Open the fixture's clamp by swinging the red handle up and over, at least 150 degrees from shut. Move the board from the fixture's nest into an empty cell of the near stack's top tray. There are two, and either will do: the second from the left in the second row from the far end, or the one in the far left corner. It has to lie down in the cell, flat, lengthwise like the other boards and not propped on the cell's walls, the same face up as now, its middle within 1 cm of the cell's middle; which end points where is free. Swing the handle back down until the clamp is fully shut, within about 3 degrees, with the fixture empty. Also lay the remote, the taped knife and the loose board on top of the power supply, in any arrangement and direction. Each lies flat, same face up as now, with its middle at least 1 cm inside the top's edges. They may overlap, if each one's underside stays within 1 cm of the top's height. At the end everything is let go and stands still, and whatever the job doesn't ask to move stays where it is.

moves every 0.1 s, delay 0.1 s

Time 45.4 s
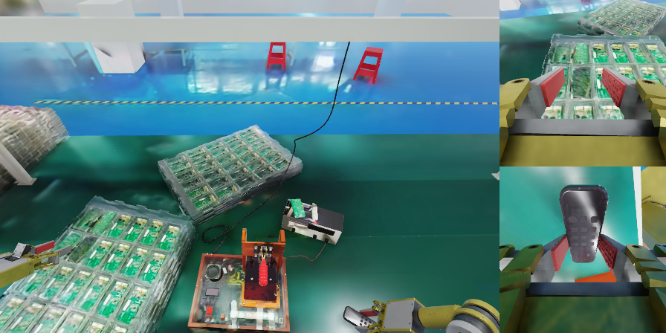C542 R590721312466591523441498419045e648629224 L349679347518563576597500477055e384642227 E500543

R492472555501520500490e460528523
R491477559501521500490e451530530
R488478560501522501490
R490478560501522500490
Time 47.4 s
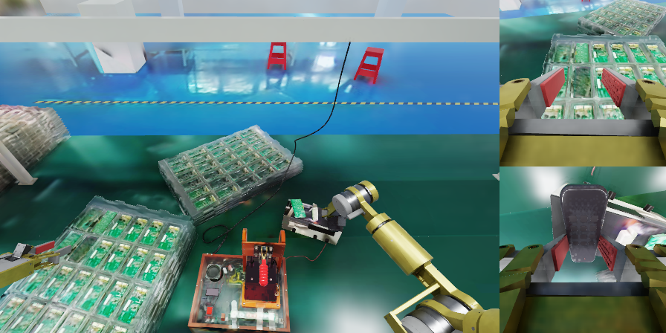C542 R585706396505591541401500510045e599629286 L349679347518563576597500477055e384642227 E500543

R500499500500500500514
R500499500500500500514
R500500500500500500511
hold
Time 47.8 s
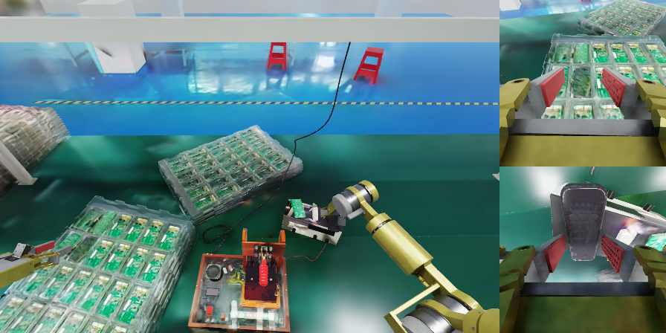C542 R585706396505591541401500510057e599629286 L349679347518563576597500477055e384642227 E500543

hold
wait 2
R499492497
R499485494
R499475486
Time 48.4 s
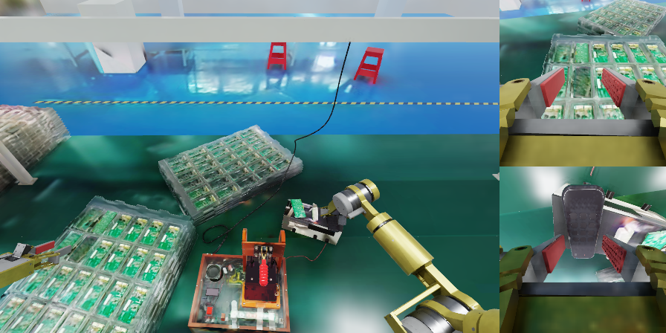C542 R585702395504591541401500511057e599630285 L349679347518563576597500477055e384642227 E500543

R498466479
R496463472e508510485
R496464467e508511484
R498474475
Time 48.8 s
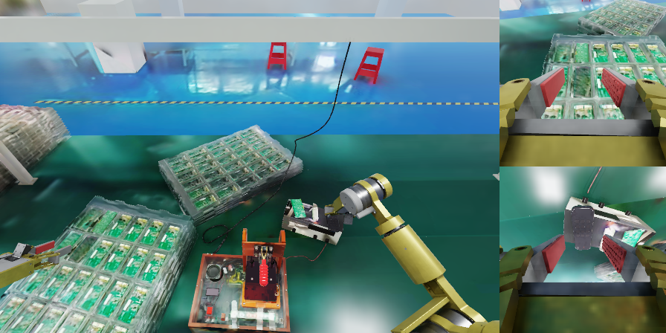C542 R584687383505591541401500511057e600633280 L349679347518563576597500477055e384642227 E500543

R498485484
R499493493
hold
hold
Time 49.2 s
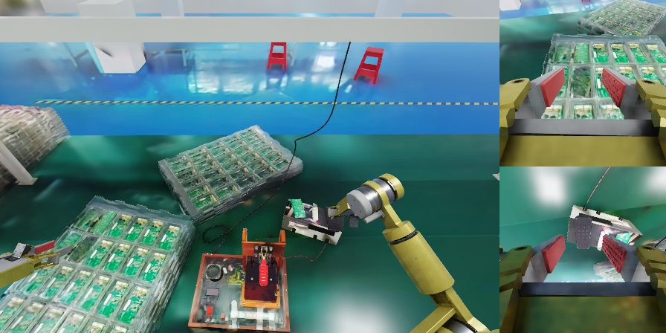C542 R584683379504591541401500511057e601634278 L349679347518563576597500477055e384642227 E500543

hold
hold
hold
hold
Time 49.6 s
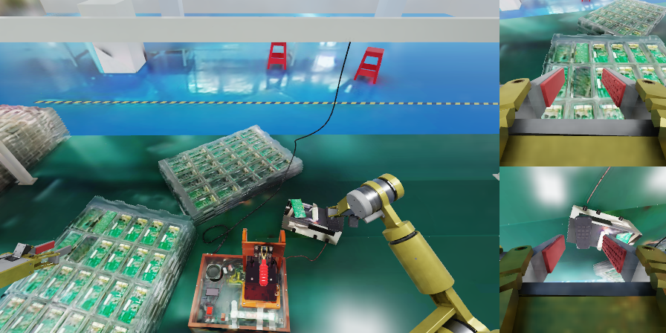C542 R584683379504591541401500511057e601634278 L349679347518563576597500477055e384642227 E500543

hold
hold
hold
hold
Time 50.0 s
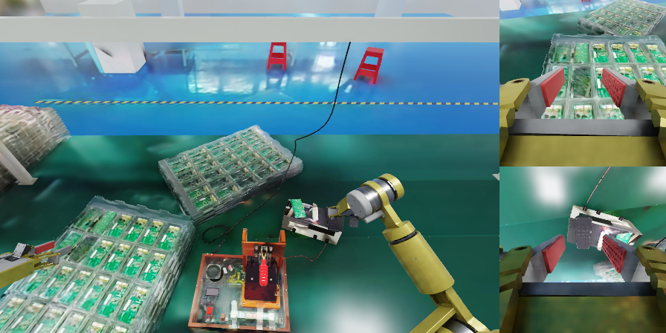C542 R584683379505591541401500511057e601634278 L349679347518563576597500477055e384642227 E500543

hold
hold
hold
hold
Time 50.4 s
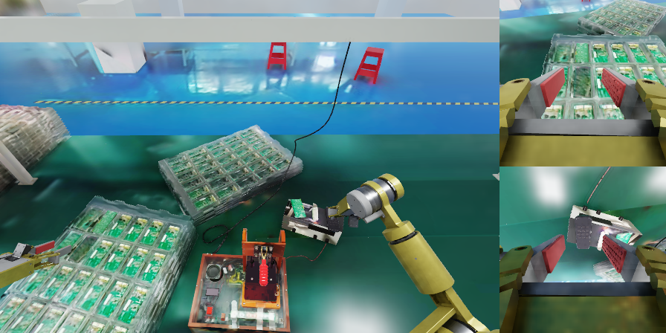C542 R584683379505591541401500511057e601634278 L349679347518563576597500477055e384642227 E500543

done
